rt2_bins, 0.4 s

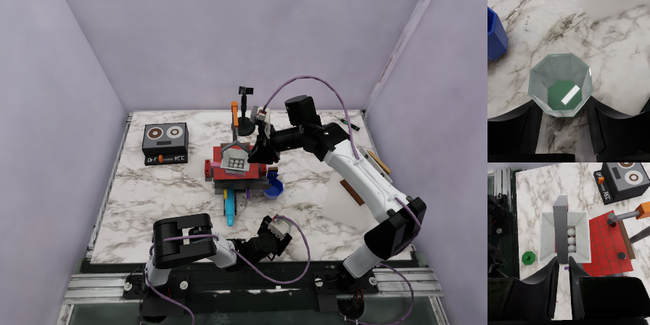R 298 4 309, 10 89 -44, 99 -14 -8, 12. L 166 -107 33, 65 -69 -34, -72 -69 1, 54. Camera -158 45 954, 56 -2 -83, -2 -100 2

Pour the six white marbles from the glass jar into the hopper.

0 128 128 128 128 128 128 255 127 130 119 133 129 128 214
